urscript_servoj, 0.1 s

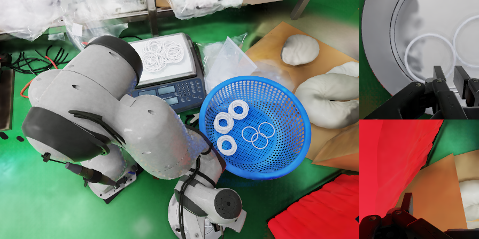R joints -4 -63 -6 -160 -3 126 -9, 348 -361 399, 48 -2 -88, -1 100 -3, 89. L joints -8 8 -60 -155 8 160 -48, 125 -85 58, -6 -3 -100, 48 88 -6, 20. Camera 55 3 963, 26 27 -93, 71 -71 0
servoj([-0.0712, -1.0992, -0.1019, -2.7935, -0.0578, 2.1960, -0.1587]) # right
rq_move(0) # right
servoj([-0.1456, 0.1320, -1.0401, -2.7096, 0.1479, 2.7838, -0.8416]) # left
rq_move(196) # left

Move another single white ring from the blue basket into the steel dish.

servoj([-0.2215, -0.3408, -0.9700, -2.6838, -0.4550, 2.4316, -0.2595]) # left
rq_move(195) # left
